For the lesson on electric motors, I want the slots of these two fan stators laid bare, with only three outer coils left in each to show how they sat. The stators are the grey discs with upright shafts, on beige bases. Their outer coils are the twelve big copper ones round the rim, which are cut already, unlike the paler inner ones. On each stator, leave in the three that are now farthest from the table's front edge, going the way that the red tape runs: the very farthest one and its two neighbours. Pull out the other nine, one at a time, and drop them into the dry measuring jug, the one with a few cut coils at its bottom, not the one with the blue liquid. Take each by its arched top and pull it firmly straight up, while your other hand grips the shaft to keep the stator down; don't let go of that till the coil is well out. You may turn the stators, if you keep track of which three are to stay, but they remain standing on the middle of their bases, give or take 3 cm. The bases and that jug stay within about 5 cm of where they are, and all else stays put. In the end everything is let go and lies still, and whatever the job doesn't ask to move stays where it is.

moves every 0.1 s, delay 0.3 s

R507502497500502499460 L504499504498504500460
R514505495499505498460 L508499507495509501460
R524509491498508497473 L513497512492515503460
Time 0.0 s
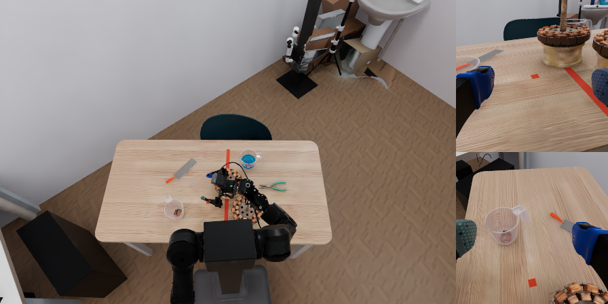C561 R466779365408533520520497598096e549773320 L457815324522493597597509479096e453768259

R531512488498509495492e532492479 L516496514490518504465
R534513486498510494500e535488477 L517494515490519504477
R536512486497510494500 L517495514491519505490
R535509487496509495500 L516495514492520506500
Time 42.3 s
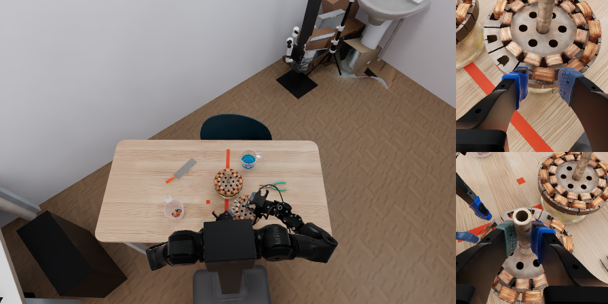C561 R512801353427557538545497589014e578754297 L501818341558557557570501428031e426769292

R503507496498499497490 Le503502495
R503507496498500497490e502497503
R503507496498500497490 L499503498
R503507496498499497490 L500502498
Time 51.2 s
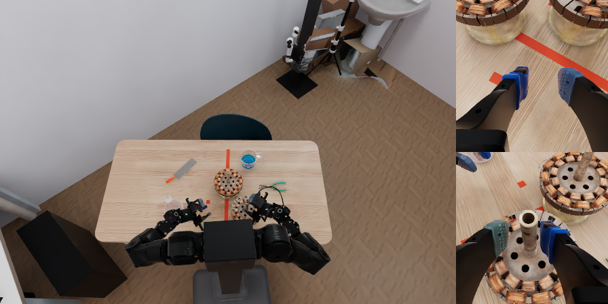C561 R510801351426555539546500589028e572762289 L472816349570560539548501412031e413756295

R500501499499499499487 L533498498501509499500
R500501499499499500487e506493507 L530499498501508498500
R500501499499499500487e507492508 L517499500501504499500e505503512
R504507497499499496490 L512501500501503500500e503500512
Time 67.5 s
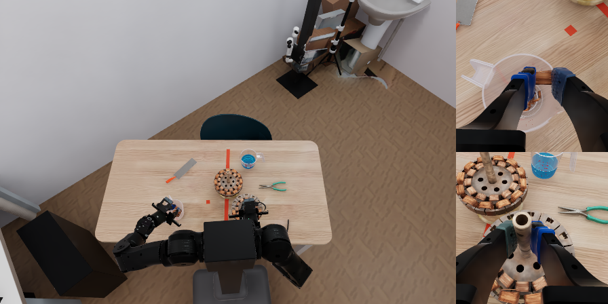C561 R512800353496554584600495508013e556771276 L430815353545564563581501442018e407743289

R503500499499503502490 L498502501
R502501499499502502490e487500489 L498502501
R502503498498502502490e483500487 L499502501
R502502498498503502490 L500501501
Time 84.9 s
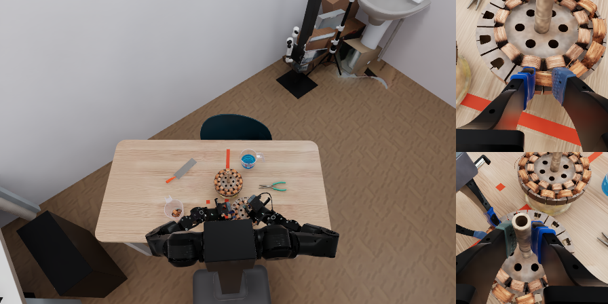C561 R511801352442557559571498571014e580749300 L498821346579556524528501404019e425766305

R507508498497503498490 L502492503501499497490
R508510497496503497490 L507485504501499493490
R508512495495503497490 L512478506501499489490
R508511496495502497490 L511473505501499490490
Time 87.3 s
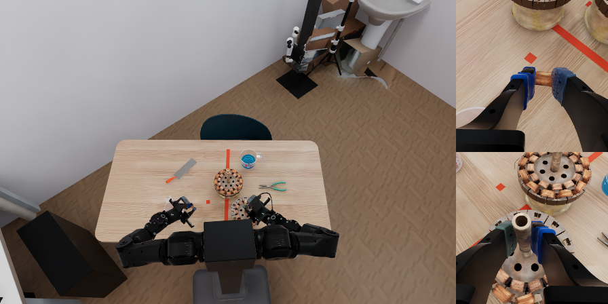C561 R511801352442557559571498571014e580749300 L448812353557559558570501429018e407744292

R507507499497503498490 L478502502499495502490
R506507498497502498490 L478503501499494500490
R506507498497502498490 L476503502499493501490
R506507498497502498490 L486502501499496501490
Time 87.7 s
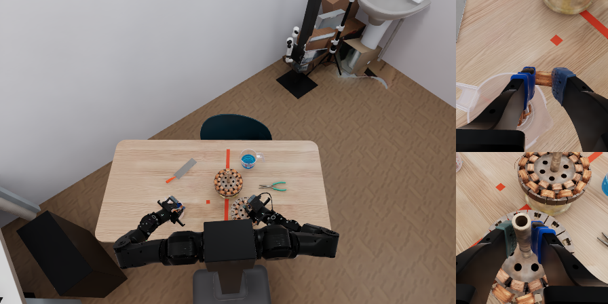C561 R511801352442557559571498571014e580749300 L437813354551561561576501435018e406742291

R507507499497503498490 L489503501
R507507499497503498490 L489504501499498500490
R506507498497502498490 L489504502
R506507498497502498490 L493503501500498499490
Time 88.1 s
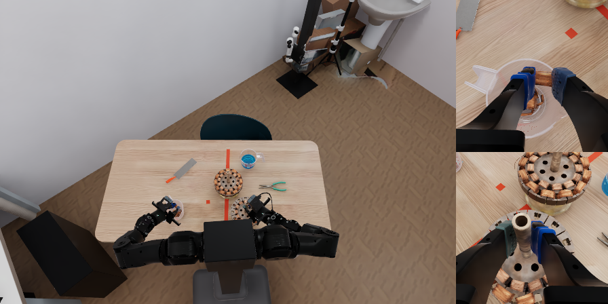C561 R511801352442557559571498571014e580749300 L430814354546562563580501440018e406742291

R507507499497503498490 L496501502
R507507499497503498490 L498503501
R506507498497502498490 L498505501
R506507498497502498490 L497506501
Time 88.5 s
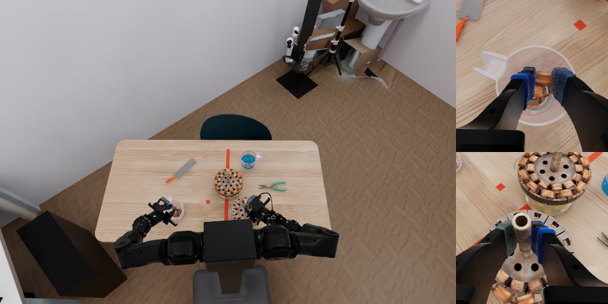C561 R511801352442557559571498571014e580749300 L427816354544563564582501442018e407743292

R507507498497503498490 L498505501
R507507499497503498490 L500503501
R506507498497502498490
R506507498497502498490
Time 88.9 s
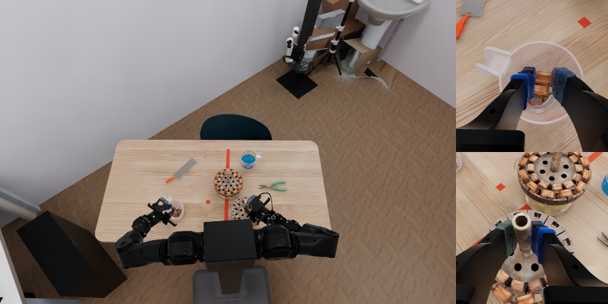C561 R511801352442557559571498571014e580749300 L425818355544563564582501443018e407745292

R507507498497502498490
R507507499497503498490
R507507499497503498490
R506507498497502498490
R506507498497502498490
R507507499497503498490 L500500500500500500514
R507507499497503498490 L500500500500500500514
R506507498497502498490 L505495499500500500512
R506507498497502498490 L511489498
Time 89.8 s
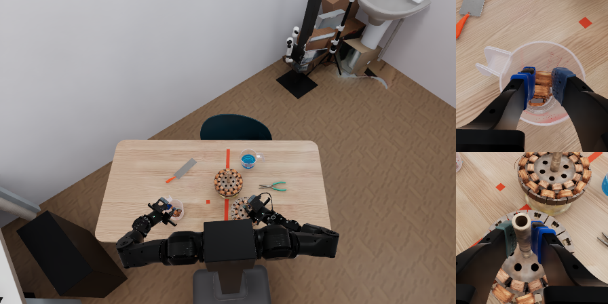C561 R511801352442557559571498571014e580749300 L426818355544563564582501443019e408745292

R507507498497503498490 L522489494500501500500
R507507499497503498490 L528494489500502500500
R506507498497502498490 L535498487499503499500
R506507498497502498490 L535500488
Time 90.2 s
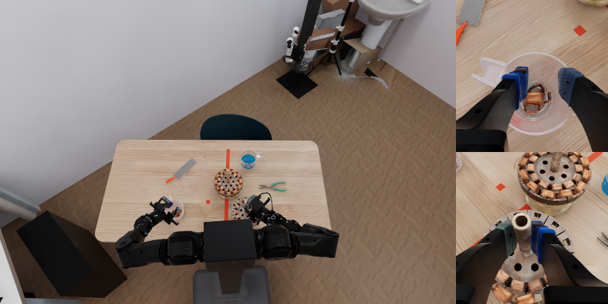C561 R511801352442557559571498571014e580749300 L430815355544561565582502442031e407744292

R506507498497502498490 L535501488499502499500
R507507499497503498490 L536501488500503498500
R507507499497503498490 L537502487499503498500
R506507498497502498490 L538502487499502498500
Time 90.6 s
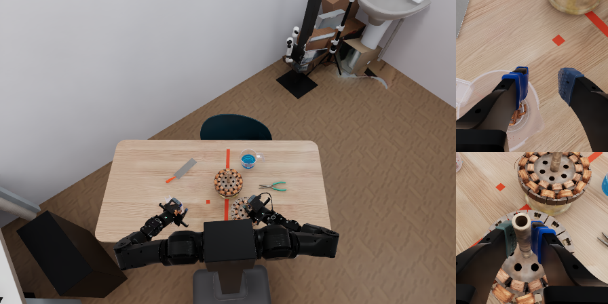C561 R511801352442557559571498571014e580749300 L442814353546561565580503441031e407743290

R506507498497502498490 L538501488499502498500
R507507499497503498490 L538501488499503498500
R507507499497503498490 L538501489500503498500
R507507498497502498490 L538501489
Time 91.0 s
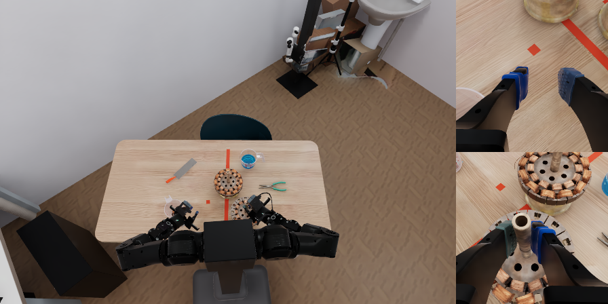C561 R511801352442557559571498571014e580749300 L454814350548560564579503439031e408745290

R507507498497502498490 L539501488500502498500
R506507499497503498490 L539500488500503498500
R507507499497503498490 L538500488499503498500
R507507498497502498490 L538500489499502498500
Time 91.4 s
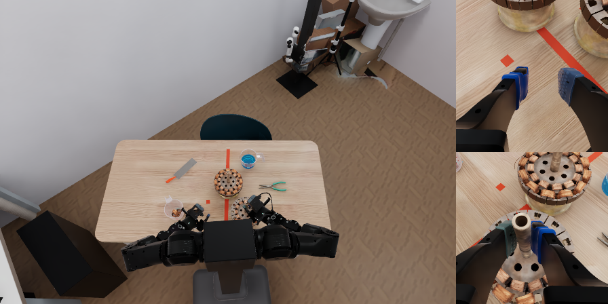C561 R511801352442557559571498571014e580749300 L469815346550559563577503436031e411752290

R507507498497502498490 L538499490500502498500e517522495
R507507499497503498490 L539499490500502497500e519522495
R507507499497503498490 L525499493
R506507499497502498490 L521500494
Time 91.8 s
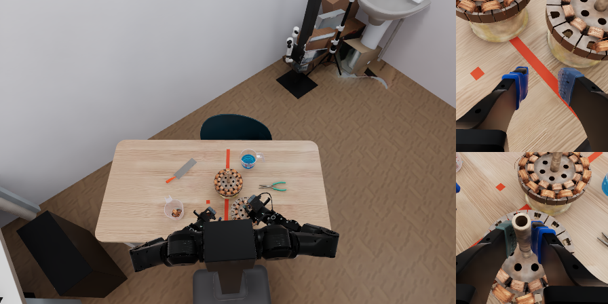C561 R511801352442557559571498571014e580749300 L483816342553559561574503433031e416759290

R506507498497502498490 L520503494500501500500
R507507499497503498490 L524502493
R507507499497503498490 L514502496
R507507498497502498490 L510503498
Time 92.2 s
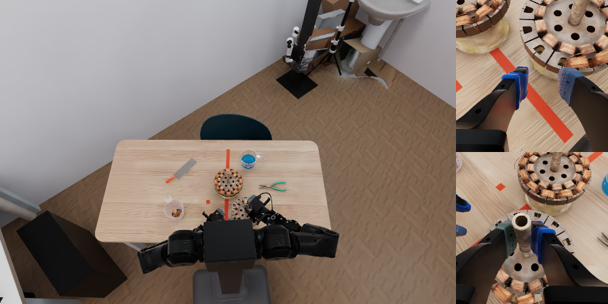C561 R511801352442557559571498571014e580749300 L493815341555557561574502433031e420764289

R507507498497502498490 L509505499
R507507499497503498490 L511505498499501500500
R507507499497503498490 L509504498
R506507499497503498490 L506504500
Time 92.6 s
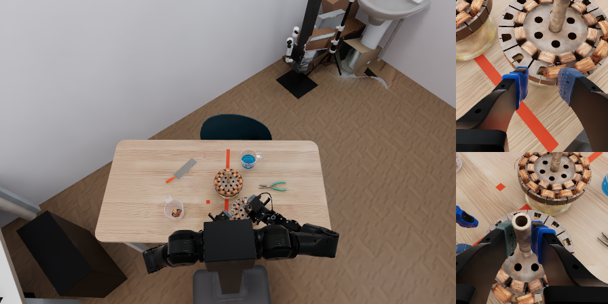C561 R511801352442557559571498571014e580749300 L498817339555557561573501432031e424767290

R506507498497502498490 L506505501
R507507498497502498490 L505506502
R507507498497503498490 L505505501
R507507499497503498490 L503503500e505503496
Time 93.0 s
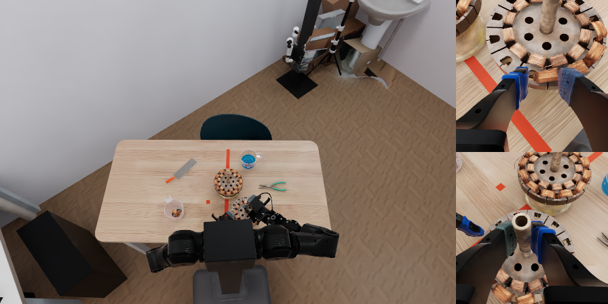C561 R511801352442557559571498571014e580749300 L500818339556557560573501432031e426769290

R506507498497502498490 Le503502495
R506507498497502498490
R506507499497503498490 L499502498
R507507499497503498490 L499502499
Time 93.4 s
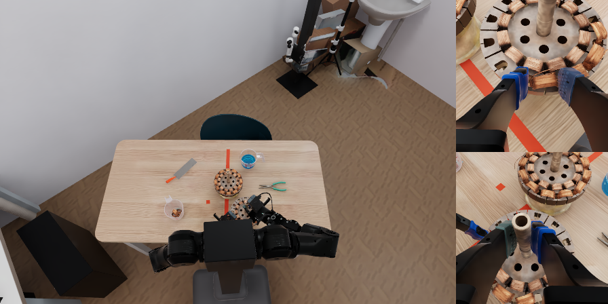C561 R511801352442557559571498571014e580749300 L502819341556556561572502431031e428771290

R507507498497502498490 L499502499
R507507498497502498490
R507507499497503498490
R507507499497503498490
